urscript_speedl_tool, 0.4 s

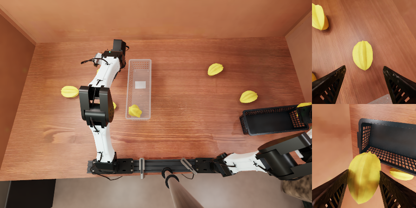R 649 720 202, 36 86 37, -90 43 -12, 62. L -274 811 459, -52 82 25, 36 -5 93, 86. Camera 896, -2 95 31, 100 2 0

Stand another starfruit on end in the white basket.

speedl(in_tool([0.030, 0.067, 0.155, -0.35, 0.13, 0.07]), a=5) # right
rq_move(103) # right
speedl(in_tool([-0.012, 0.003, 0.106, 0.16, -0.04, 0.02]), a=5) # left
rq_move(17) # left
